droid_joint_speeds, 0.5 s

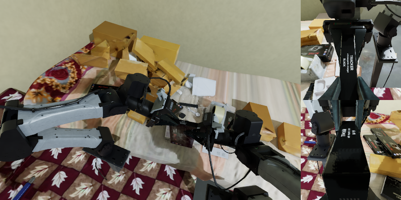R joints 28 56 21 7 -62 -29, 142 -34 281, -5 97 -22, 100 7 7, 20. L joints -39 46 32 -13 42 23, 136 23 324, 9 -94 -34, -99 -7 -7, 19. Camera -140 9 755, 60 23 -77, 37 -93 1

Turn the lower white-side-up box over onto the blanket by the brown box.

[0.03, -0.15, 0.01, -0.31, -0.08, 0.60, 1.00, 0.08, 0.14, -0.04, 0.13, 0.35, -0.62, 1.00]
